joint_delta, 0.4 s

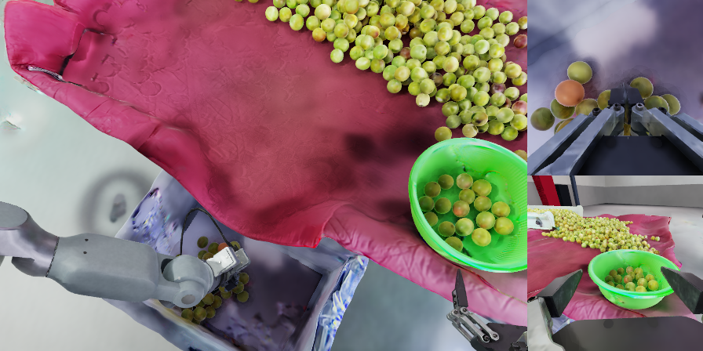R joints -100 61 72 135 40 -33 -23, 423 -337 212, 94 24 -26, 26 -97 4, 101. L joints 22 -50 71 -96 -81 25 -37, 332 71 -273, 29 -21 -93, -59 -81 0, 3. Camera 233 -41 831, 32 13 -94, 37 -93 0

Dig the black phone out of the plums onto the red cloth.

L500501495495475513486499
